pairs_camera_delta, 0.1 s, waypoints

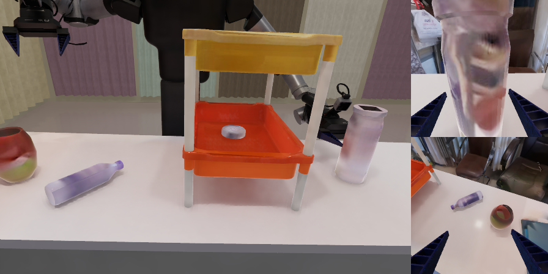R -486 -248 731, 32 86 -39, -90 15 -41, 103. L 459 20 757, 11 39 -91, -99 1 -11, 102. Camera 412, 4 -92 -40

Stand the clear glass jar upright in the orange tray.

L: position x=+0 y=+6 z=-9 rotation rx=+0.6 ry=+0.0 rz=+0.0 grip=+1
